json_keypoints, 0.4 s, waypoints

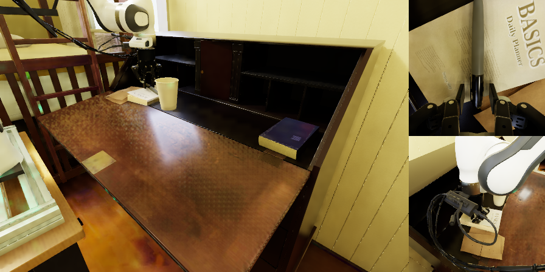R 584 167 47, -1 5 -100, -98 18 2, 38. Camera 60 -676 292, 65 60 -47, 69 -73 1
{"arm": {"points": [584.9, 161.4, 166.5, 612.8, 162.2, 46.2, 555.4, 172.7, 47.2]}}

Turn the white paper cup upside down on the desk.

{"arm": {"points": [576.9, 153.4, 179.5, 609.4, 155.7, 59.5, 545.9, 168.1, 60.0]}}
